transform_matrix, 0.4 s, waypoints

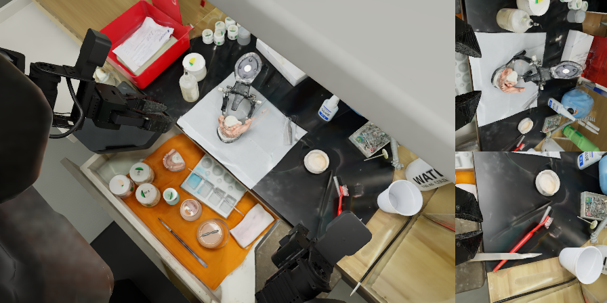R 305 -270 82, 49 0 -87, -9 -99 -5, 13. L 289 117 131, 63 -41 -66, -19 -91 38, 47. Camera 151 -185 761, 25 23 -94, 69 -73 0
right matrix: 0.868 -0.093 0.488 0.305 -0.105 -0.994 -0.003 -0.270 0.486 -0.049 -0.873 0.082; gripper: 0.013
left matrix: 0.754 -0.188 0.629 0.289 0.114 -0.906 -0.408 0.117 0.646 0.379 -0.662 0.131; gripper: 0.047

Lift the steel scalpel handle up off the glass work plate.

right matrix: 0.868 -0.174 0.465 0.283 -0.009 -0.942 -0.335 -0.312 0.496 0.286 -0.820 0.037; gripper: 0.022
left matrix: 0.754 -0.188 0.629 0.290 0.114 -0.906 -0.408 0.117 0.646 0.379 -0.662 0.131; gripper: 0.046
